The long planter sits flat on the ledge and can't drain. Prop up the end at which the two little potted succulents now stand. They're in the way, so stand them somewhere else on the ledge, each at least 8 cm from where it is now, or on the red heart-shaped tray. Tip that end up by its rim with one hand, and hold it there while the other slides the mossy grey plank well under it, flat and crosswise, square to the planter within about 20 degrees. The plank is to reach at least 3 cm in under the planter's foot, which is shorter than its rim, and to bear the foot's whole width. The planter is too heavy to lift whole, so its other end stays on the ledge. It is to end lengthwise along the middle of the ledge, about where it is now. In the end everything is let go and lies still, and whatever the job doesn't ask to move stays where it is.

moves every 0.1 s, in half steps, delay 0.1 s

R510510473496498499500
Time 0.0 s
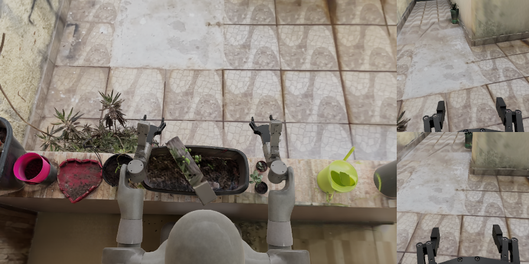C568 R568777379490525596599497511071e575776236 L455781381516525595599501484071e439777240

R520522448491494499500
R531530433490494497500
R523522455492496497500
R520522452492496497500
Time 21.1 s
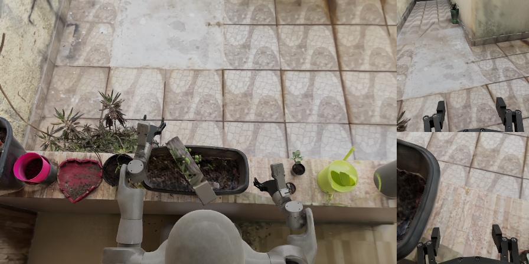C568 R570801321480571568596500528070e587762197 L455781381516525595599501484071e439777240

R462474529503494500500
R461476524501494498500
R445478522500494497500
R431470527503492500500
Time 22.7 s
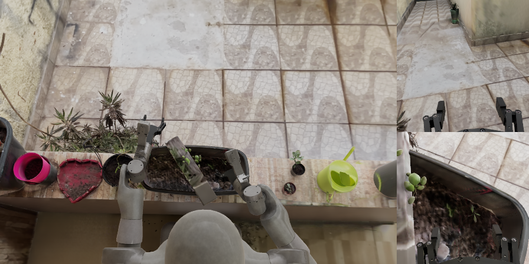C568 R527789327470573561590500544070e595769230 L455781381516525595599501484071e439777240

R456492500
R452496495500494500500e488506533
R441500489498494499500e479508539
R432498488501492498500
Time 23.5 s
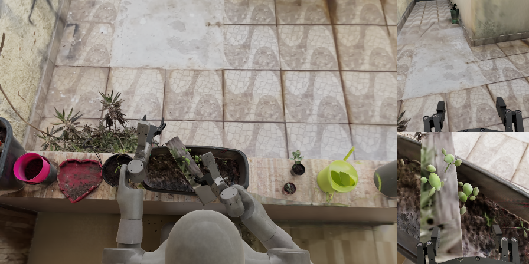C568 R506788323465574558586501550070e586773241 L455781381516525595599501484071e439777240

R477498501502496497500
R480500498
R482502497
R484502498e514488535
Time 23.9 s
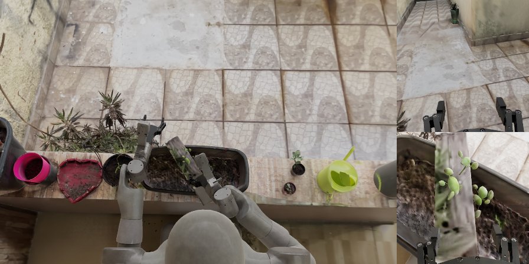C568 R501788322465574557585500552070e586773246 L455781381516525595599501484071e439777240

R487502498500498500500e521482542
R494500505
R490502500
R491502499e509488529
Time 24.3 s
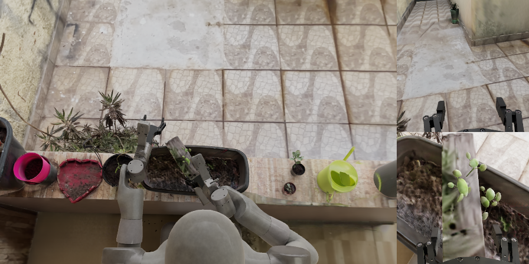C568 R498788321464574557585501553070e587771251 L455781381516525595599501484071e439777240

Re515486528
R507500507
R505502504
R503502502
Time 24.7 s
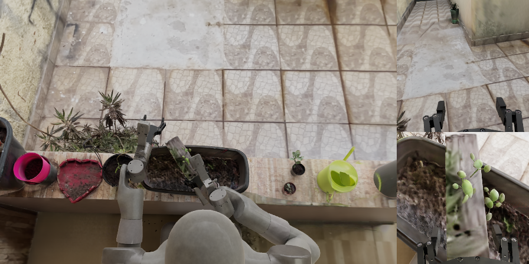C568 R497788321463574557585501553070e588770254 L455781381516525595599501484071e439777240

hold
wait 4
R496518505
R493538510
R493544510
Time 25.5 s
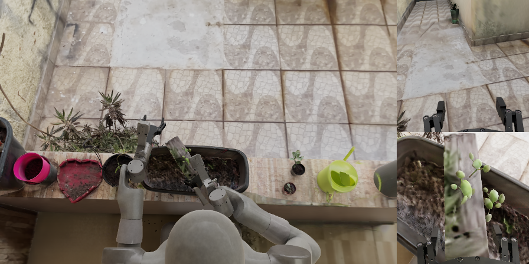C568 R496790322464574557585501553070e589769255 L455781381516525595599501484071e439777240

R494538508e510490517
R495532506e510490517
R499526509
R498524506
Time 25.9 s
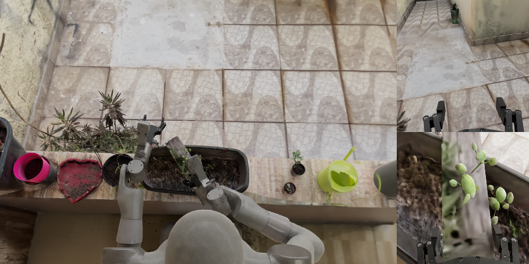C568 R495798323464574557585501553070e591768256 L455781381516525595599501484071e439777240

R496524505
R498516503498500499479
R500506500498500499479
R497498500500500500485
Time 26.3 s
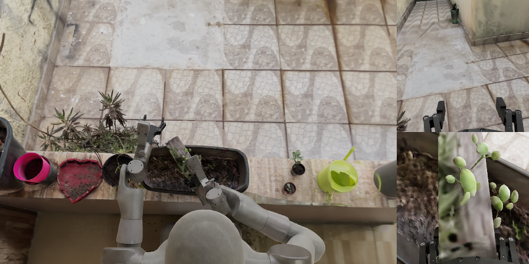C568 R495802324465575556585500553062e591767257 L455781381516525595599501484071e439777240

R497498500502500501490
R497498500502500501490
R498498499500500500490
R503480502
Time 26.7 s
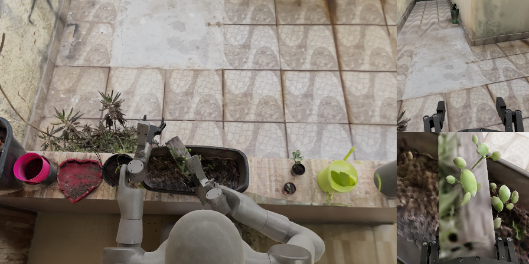C568 R495802324465574557585500553060e591767257 L455781381516525595599501484071e439777240

R507462507
R508450513
R507448515
R503466512e506490516
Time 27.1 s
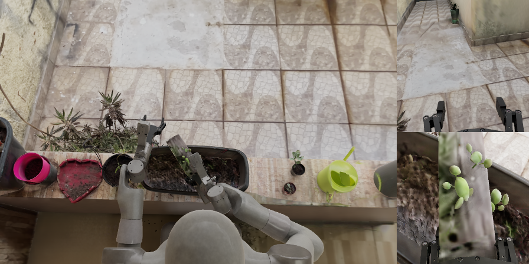C568 R497796325465575556585500553060e591767258 L455781381516525595599501484071e439777240

R500484507e507490515
R502494504
R500496503
R499496502
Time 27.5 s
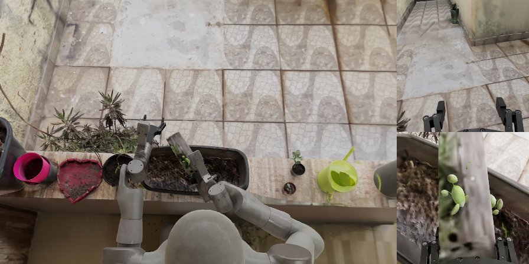C568 R497793326465575556585500553060e591766260 L455781381516525595599501484071e439777240

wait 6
R516474509 L507494480494506501500
R532450518 L514488461489514505500
R534446525503504500490 L510484458489514505500
R549472521503512500490e538474513 L508486461490512503500
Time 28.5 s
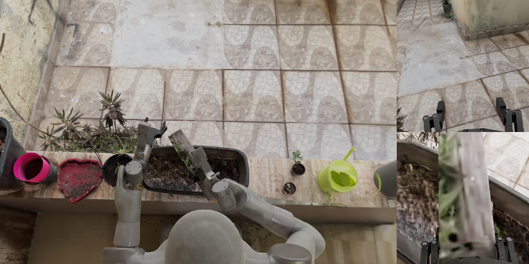C568 R500787327465575556585500553060e593765260 L457779376521530593597501477071e436776238

R564492514502516501490e556468498 L511486461490512503500
R582502517501518498490 L510486458489512505500
R549502508498510499490 L506490475495508504500
R548510505498510499490 L506490475495508504500
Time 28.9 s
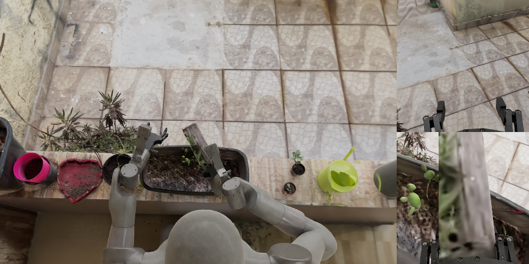C568 R512785331471574560590500544060e601760260 L459777369528537588595501469071e431775235

R560510509500514500490e542478476 L510492465490512503500
R578516512498520499490e547474470 L511486461489512505500
R553510506498512499490 L506490475495508504500
R551510505500512500490 L508492476496510502500
